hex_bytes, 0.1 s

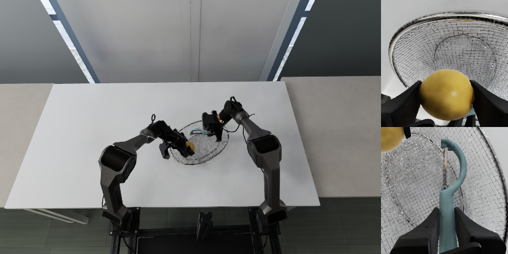R 86 989 551, -39 92 -3, -9 -1 100, 20. L -18 975 460, 55 83 0, -34 22 91, 63. Camera 1058, -1 86 51, 100 1 0

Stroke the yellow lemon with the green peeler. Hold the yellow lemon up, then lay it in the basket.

7DB7DD86880880181DFFF8167F28747FC81F843C66
